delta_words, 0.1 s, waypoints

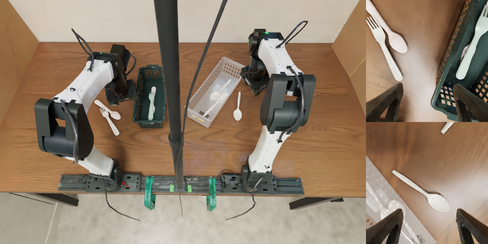R 271 699 530, 14 99 4, 40 -2 -91, 59. L -230 700 474, -5 99 14, 96 1 29, 59. Camera 838, -1 88 48, 100 1 0

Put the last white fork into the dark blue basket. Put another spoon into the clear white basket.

R right 60 up 10 tipaway 1 cw 11 tipright 1 open 1 L left 40 down 5 near 20 tipaway 1 ccw 5 open 1
